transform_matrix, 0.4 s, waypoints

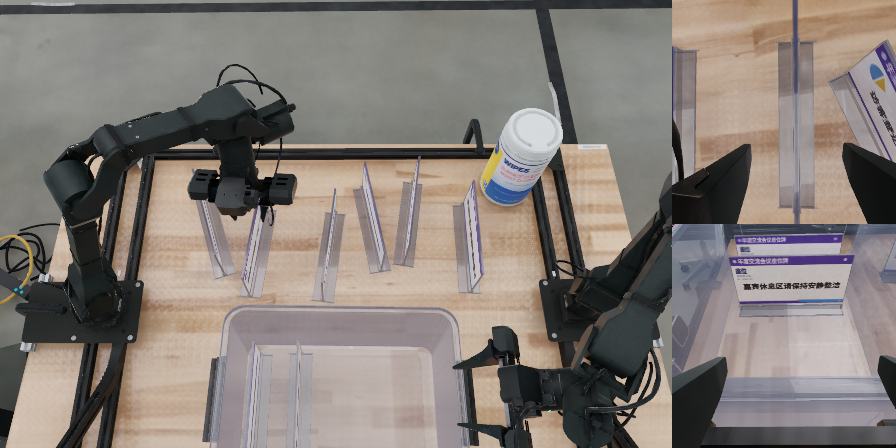R -188 -181 188, 2 88 -47, 100 -2 0, 80. L 145 174 149, -33 -3 -94, 11 99 -7, 49. Camera -312 16 1037, 44 0 -90, -1 -100 0
right matrix: 0.012 1.000 0.015 -0.188 0.472 -0.019 0.881 -0.181 0.882 -0.004 -0.472 0.188; gripper: 0.080
left matrix: -0.939 0.109 -0.326 0.145 0.126 0.991 -0.032 0.174 0.320 -0.071 -0.945 0.149; gripper: 0.049

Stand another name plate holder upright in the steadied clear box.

right matrix: -0.018 1.000 0.019 -0.187 0.508 -0.007 0.861 -0.183 0.861 0.025 -0.508 0.182
left matrix: -0.933 0.115 -0.341 0.136 0.109 0.993 0.038 0.175 0.343 -0.002 -0.939 0.108; gripper: 0.032
